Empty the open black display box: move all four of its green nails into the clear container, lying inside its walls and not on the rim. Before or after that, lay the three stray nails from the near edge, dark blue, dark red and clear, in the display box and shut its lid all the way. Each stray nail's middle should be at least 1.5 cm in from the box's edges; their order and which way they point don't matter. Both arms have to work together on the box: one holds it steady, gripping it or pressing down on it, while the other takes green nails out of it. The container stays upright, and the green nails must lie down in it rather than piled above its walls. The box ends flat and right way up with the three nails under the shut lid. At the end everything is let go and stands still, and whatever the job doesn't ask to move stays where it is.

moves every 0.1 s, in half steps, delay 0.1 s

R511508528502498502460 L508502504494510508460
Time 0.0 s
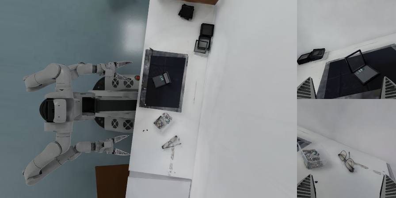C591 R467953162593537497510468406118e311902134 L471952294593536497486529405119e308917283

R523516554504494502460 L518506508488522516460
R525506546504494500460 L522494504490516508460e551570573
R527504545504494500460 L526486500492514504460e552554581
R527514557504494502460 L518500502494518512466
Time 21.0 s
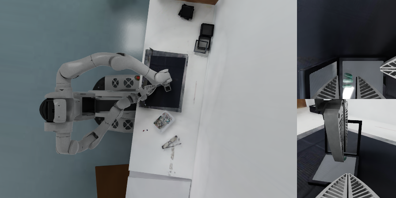C591 R516995269576549542548499413000e389954177 L528994281501600500406501466029e457868297

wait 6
L498504500
L498506500500500502500
L498506500
L500504500
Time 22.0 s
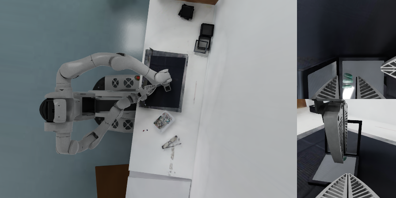C591 R516995269576549542548499413000e389954177 L528995282500600500406500466029e457868297

L498504498
L498504498
L500504498
L500504498
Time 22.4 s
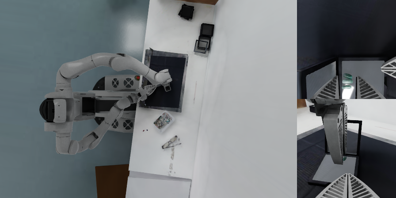C591 R516995269576549542548499413000e389954177 L528996282500600500406500466029e457869297

hold
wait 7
L500502498500500502491
L500502498500500502491
L502502498502500500489
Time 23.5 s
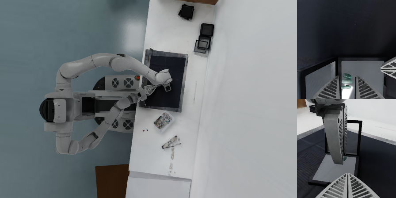C591 R516995269576549542548499413000e389954177 L528996282499600500406499466023e457869296

L498502498500500502495
L496502498
L496502498
L496502498
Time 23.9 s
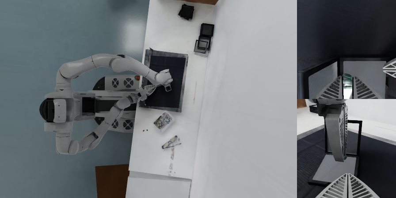C591 R516995269576549542548499413000e389954177 L529996282499600500406499466016e458869295

L496502498
L496502498
L496502498
L496502498
L496502498
L496472494
L496442490
L501428458498498496500
L503432426496498494500
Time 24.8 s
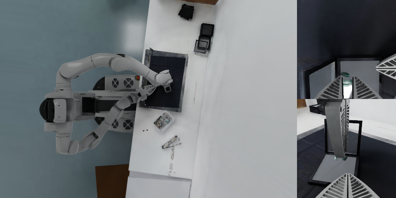C591 R516995269576549542548499413000e389954177 L528991279499600500406499467016e457866296

L498456416494498494500
L499478422496500494500
L497492426496500496500
L495496450
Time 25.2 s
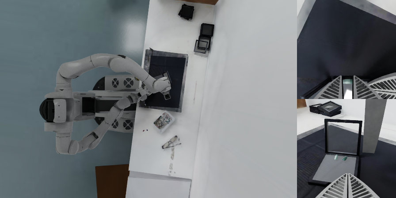C591 R516995269576549542548499413000e389954177 L528983264504600496406502467016e457861294

L493498452498498498500e502510490
L495496438496498496500
L491500428496500496500
L493502452
